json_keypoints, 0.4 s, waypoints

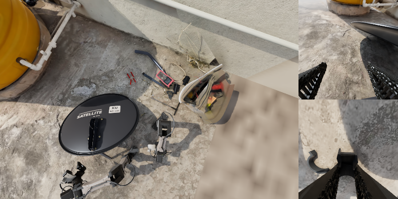R -128 -24 19, 11 10 -99, 71 -71 1, 32. L 278 497 297, 83 -4 -55, -1 -100 4, 94. Camera 95 -166 1301, 12 -12 -99, -74 -68 0
{"right": {"points": [-141.1, -36.2, 138.2, -146.8, -6.2, 19.3, -110.1, -42.7, 19.6]}, "left": {"points": [178.0, 501.3, 363.5, 277.1, 440.0, 299.6, 278.7, 553.9, 294.7]}}

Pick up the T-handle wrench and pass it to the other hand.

{"right": {"points": [-140.3, -35.3, 140.7, -148.2, 1.3, 22.0, -101.1, -45.6, 23.0]}, "left": {"points": [178.0, 501.3, 363.4, 277.0, 440.0, 299.6, 278.8, 553.9, 294.8]}}
